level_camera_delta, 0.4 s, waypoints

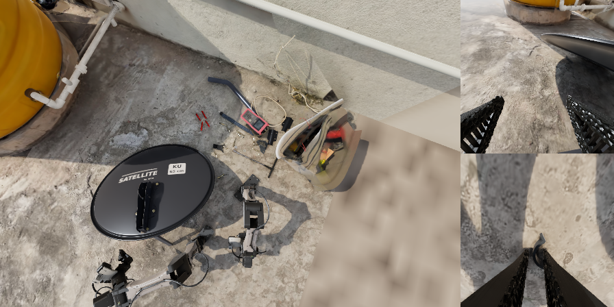R 72 1284 -338, -16 99 1, -5 -2 100, 25. L -583 1004 -364, -59 55 59, 69 -4 72, 94. Camera 1301, 0 99 17, 100 0 0

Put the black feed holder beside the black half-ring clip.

R490460500500500501501 L500500500500500500500
